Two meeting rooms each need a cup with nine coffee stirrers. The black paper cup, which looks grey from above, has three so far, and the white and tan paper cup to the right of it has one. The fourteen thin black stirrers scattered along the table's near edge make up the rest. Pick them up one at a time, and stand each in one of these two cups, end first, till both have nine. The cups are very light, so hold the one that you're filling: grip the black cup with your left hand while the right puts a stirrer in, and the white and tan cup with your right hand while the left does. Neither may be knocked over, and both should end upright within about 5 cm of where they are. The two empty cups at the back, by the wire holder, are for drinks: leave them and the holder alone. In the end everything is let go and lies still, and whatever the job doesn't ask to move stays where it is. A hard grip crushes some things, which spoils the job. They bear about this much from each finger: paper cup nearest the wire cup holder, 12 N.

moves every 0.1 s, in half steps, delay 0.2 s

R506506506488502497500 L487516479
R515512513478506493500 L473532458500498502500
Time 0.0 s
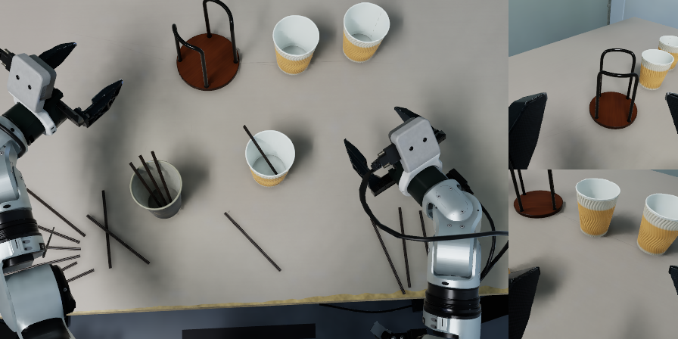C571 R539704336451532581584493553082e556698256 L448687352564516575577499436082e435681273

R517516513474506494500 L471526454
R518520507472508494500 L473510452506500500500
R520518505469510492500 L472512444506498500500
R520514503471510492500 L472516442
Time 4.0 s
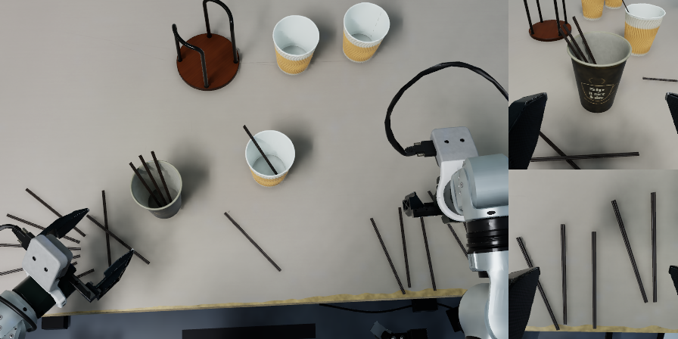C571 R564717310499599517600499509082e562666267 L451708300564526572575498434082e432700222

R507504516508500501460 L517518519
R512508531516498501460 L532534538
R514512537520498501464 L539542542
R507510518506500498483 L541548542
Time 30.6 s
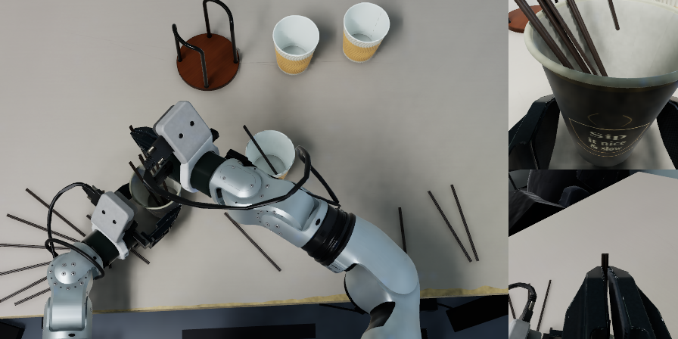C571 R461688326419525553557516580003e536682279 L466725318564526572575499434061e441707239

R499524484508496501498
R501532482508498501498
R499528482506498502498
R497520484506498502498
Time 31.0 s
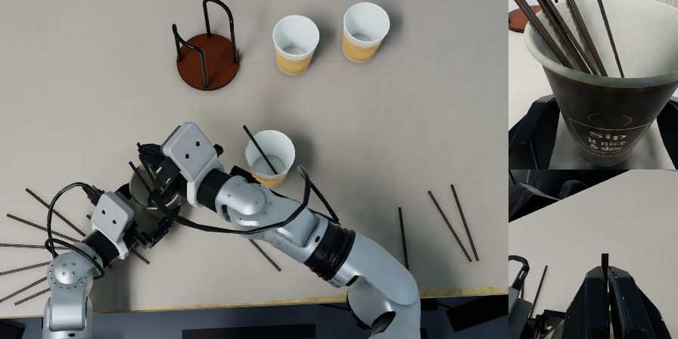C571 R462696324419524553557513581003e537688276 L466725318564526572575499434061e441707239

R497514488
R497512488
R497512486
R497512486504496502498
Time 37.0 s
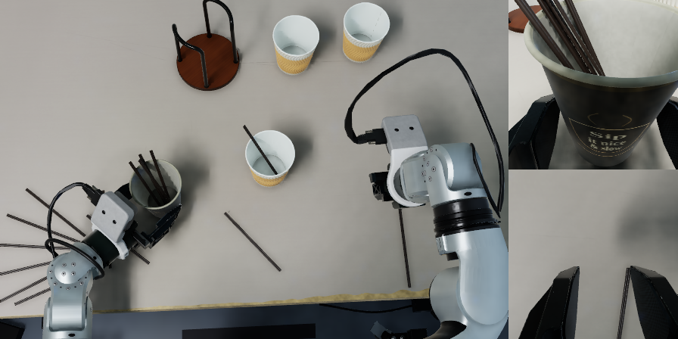C571 R549723317494598520599504511032e556670272 L466725318564526572575499434061e441707239

R519510483492508497500
R521508483492508495500
R517508483492506497500
R521510481492506497500
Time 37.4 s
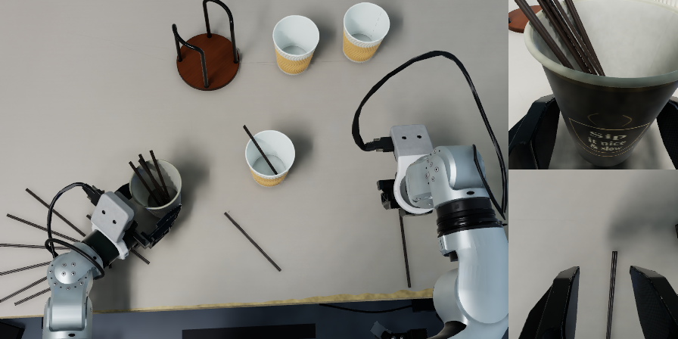C571 R552725314498599514600501507032e557669272 L466725318564526572575499434061e441707239

R519510483492506497500
R517508487494506496500
R513504489494504496500
R507502492
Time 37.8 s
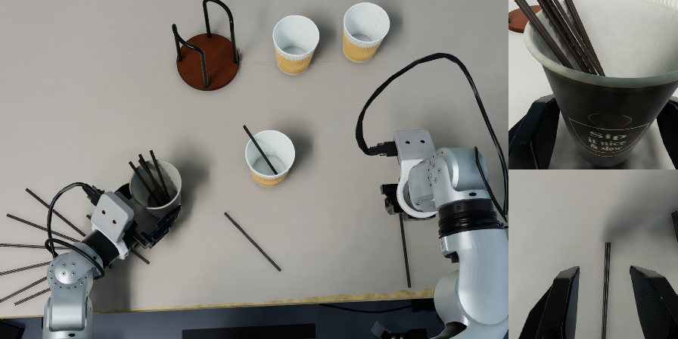C571 R553726312499599511600500505032e557670272 L466725318564526572575499434061e441707239

R508502494
R508500496
R508500497
R506498498
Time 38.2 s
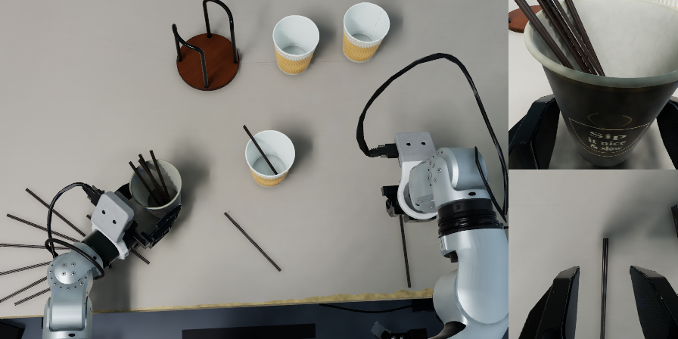C571 R554727311500600509600499505032e557670272 L466725318564526572575499434061e441707239

R506498498
R502498500
hold
hold
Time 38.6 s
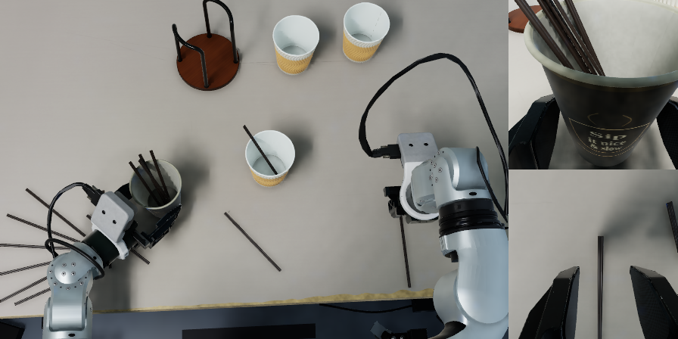C571 R555727311501600509600499504032e557670272 L466725318564526572575499434061e441707239

hold
hold
R500514500500500500489
R500524502500500500489
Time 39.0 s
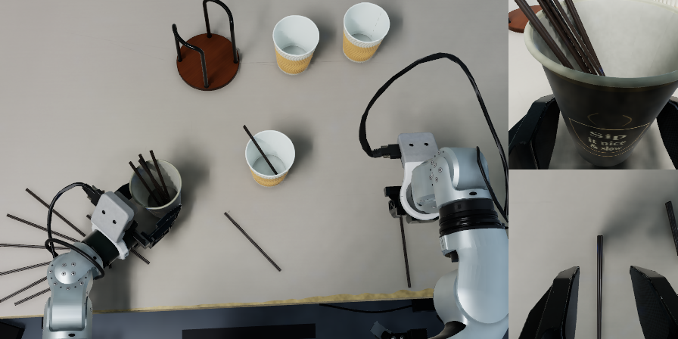C571 R555727311501600509600499504032e557670272 L466725318564526572575499434061e441707239

R498528502502500500493
R500526500
R498522500
R498520502
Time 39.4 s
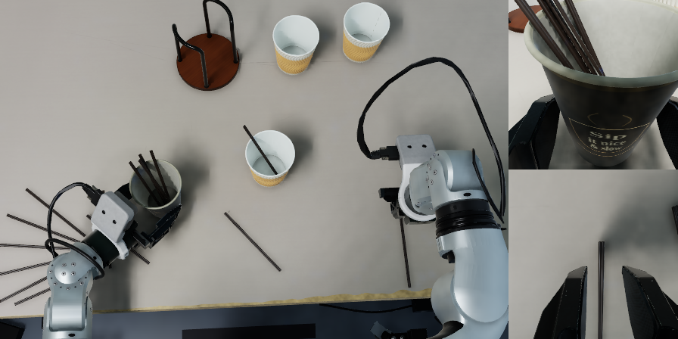C571 R555730311501600509600499504022e556671272 L466725318564526572575499434061e441707239

R498522500
R500522500
R500518498
R502512498
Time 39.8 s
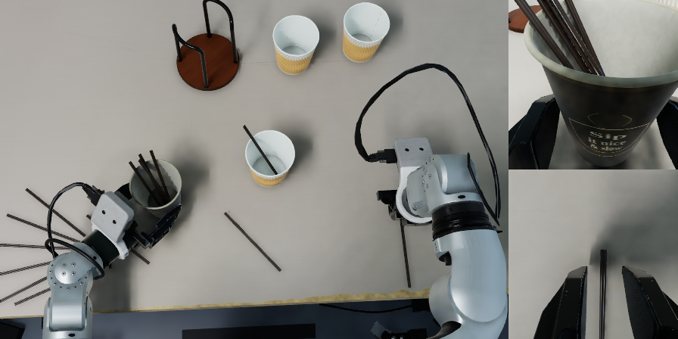C571 R555733312501600510600499504022e556672272 L466725318564526572575499434061e441707239

R502506498
R500504498
R498504498
R498504500
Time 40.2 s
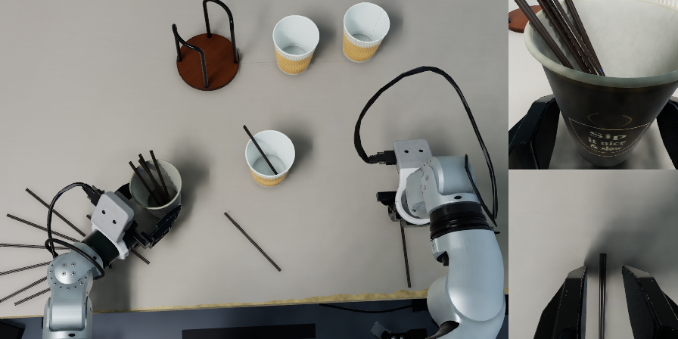C571 R555734311501600510600499504022e556673272 L466725318564526572575499434061e441707239

R498502498
hold
hold
R498502498498500502479
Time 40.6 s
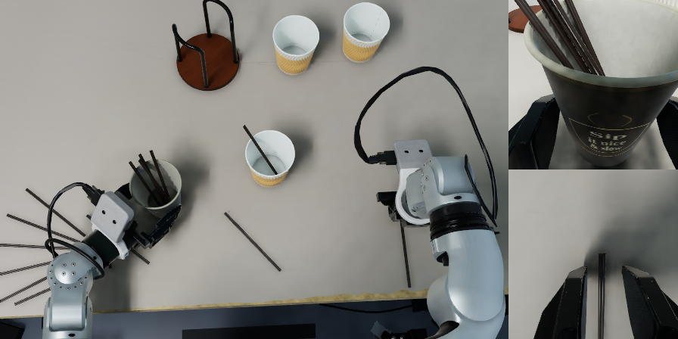C571 R555734311501600510600499504022e556673272 L466725318564526572575499434061e441707239

R500502498498500502479
R504502498498502498491
R504502498
R504502498
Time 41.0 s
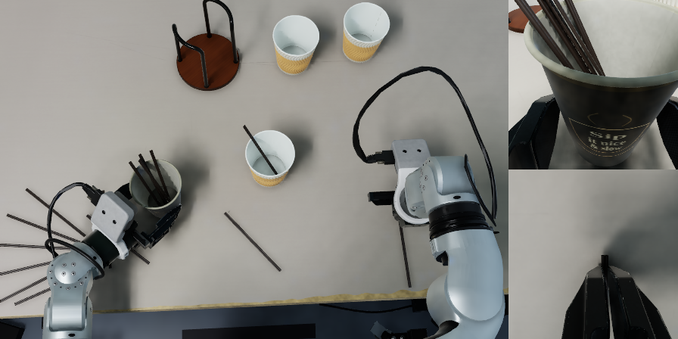C571 R554734312499600510600501504003e556673272 L466725318564526572575499434061e441707239

R504502498
R504502498
R504502498
R504466498
R504432498
R498438500
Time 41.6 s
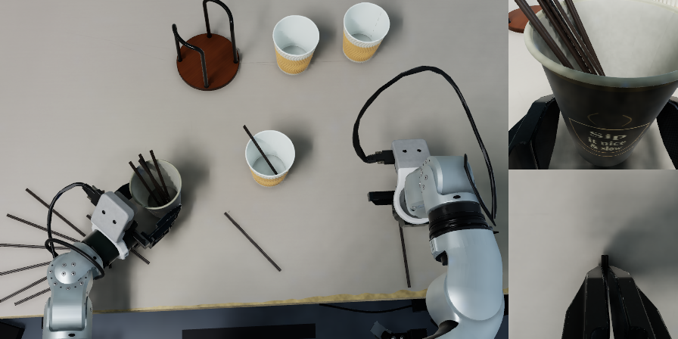C571 R554734311500600509600499504003e556672272 L466725318564526572575499434061e441707239

R492466503
R494490500
R496492504
R496492504
